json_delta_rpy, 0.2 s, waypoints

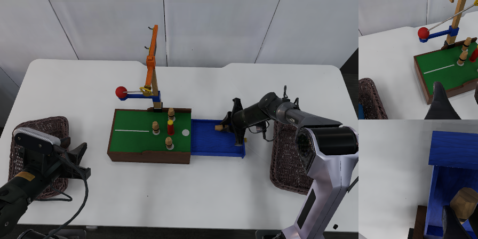R 391 -188 75, 15 47 -87, -99 4 -15, 22. L 220 232 320, 80 -27 -53, -32 -95 0, 37. Camera -20 -15 884, 48 -1 -88, -1 -100 1

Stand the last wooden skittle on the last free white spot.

{"right": {"position": {"x": 4.1, "y": 7.7, "z": 24.3}, "rotation": {"roll": -7.3, "pitch": -9.0, "yaw": 10.0}, "grip": 0.00}, "left": {"position": {"x": 0.0, "y": 0.0, "z": 0.1}}}
